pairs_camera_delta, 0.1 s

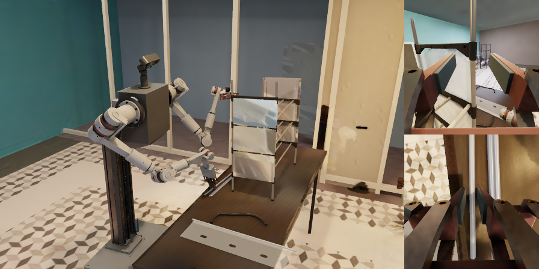R 68 334 2282, 21 75 63, 85 18 -50, 18. L 171 -221 2107, 8 20 -98, -99 8 -7, 50. Camera 1114, 0 -94 -34

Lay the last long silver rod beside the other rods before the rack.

R: position x=+1 y=+0 z=-1 rotation rx=+0.2 ry=+0.2 rz=-0.1 grip=+2 | L: position x=+0 y=+0 z=+0 grip=+1
